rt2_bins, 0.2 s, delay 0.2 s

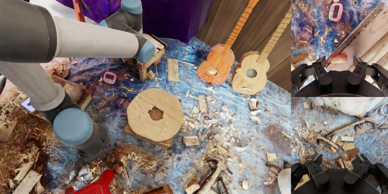R 331 -257 422, 1 -2 -100, -66 -75 1, 85. L 370 514 195, 0 0 -100, 49 87 0, 70. Camera 138 8 864, 22 38 -90, 87 -49 1

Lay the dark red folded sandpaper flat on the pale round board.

0 128 128 128 128 128 128 0 128 128 129 128 128 128 166
